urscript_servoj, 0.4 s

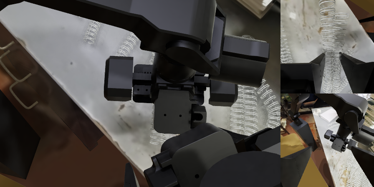R joints 0 69 73 -44 0 -1, 138 -79 278, 30 70 -65, 92 -38 1, 86. L joints 5 139 124 -78 0 82, 247 13 47, -3 3 -100, -65 76 4, 28. Camera 45 -119 714, 25 23 -94, 68 -74 0
servoj([-0.0087, 1.2120, 1.2679, -0.7660, -0.0024, -0.0175]) # right
rq_move(0) # right
servoj([0.0838, 2.4193, 2.1704, -1.3642, 0.0053, 1.4319]) # left
rq_move(173) # left

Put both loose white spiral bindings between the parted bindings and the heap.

servoj([0.1043, 2.4764, 2.2530, -1.3906, 0.0011, 1.6446]) # left
rq_move(188) # left
